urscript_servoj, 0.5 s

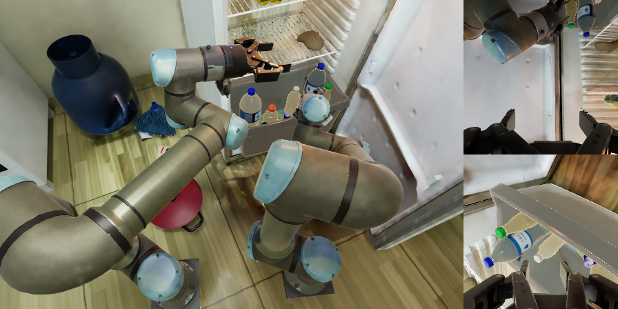R joints 65 -89 131 -180 -85 -61, 577 -327 403, 70 -23 -68, -37 70 -62, 46. L joints 50 -98 108 -177 -122 8, 435 -151 741, 29 -93 -21, 95 30 -1, 87. Camera -127 22 1187, 53 -3 -85, -10 -99 -2
servoj([1.1275, -1.5457, 2.2819, -3.1497, -1.4792, -1.0699]) # right
rq_move(120) # right
servoj([0.8782, -1.7021, 1.8795, -3.0860, -2.1350, 0.1345]) # left
rq_move(2) # left

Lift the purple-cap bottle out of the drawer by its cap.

servoj([1.1904, -1.4279, 2.0038, -2.6202, -1.5047, -0.8427]) # right
rq_move(118) # right
